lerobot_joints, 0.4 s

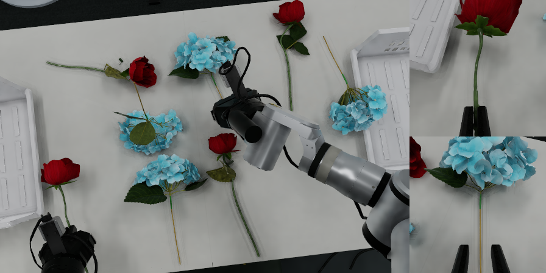R joints -52 -37 57 -78 -21 43 -43, 454 -104 86, 54 21 -82, 34 -94 -2, 27. L joints -9 66 -71 -114 -40 61 -33, 168 326 72, 61 14 -78, 24 -97 1, 6. Camera 231 -16 962, 16 -2 -99, -11 -99 0
{"right_j1.pos": -51.8, "right_j2.pos": -36.7, "right_j3.pos": 57.1, "right_j4.pos": -78.5, "right_j5.pos": -21.4, "right_j6.pos": 42.7, "right_j7.pos": -42.5, "right_grip.pos": 30, "left_j1.pos": -9.0, "left_j2.pos": 66.5, "left_j3.pos": -70.7, "left_j4.pos": -114.2, "left_j5.pos": -39.9, "left_j6.pos": 60.8, "left_j7.pos": -33.1, "left_grip.pos": 7}

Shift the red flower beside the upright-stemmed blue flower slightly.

{"right_j1.pos": -51.8, "right_j2.pos": -36.6, "right_j3.pos": 57.1, "right_j4.pos": -78.5, "right_j5.pos": -21.4, "right_j6.pos": 42.7, "right_j7.pos": -42.6, "right_grip.pos": 31, "left_j1.pos": -7.7, "left_j2.pos": 66.3, "left_j3.pos": -69.2, "left_j4.pos": -114.3, "left_j5.pos": -39.9, "left_j6.pos": 60.2, "left_j7.pos": -32.2, "left_grip.pos": 0}
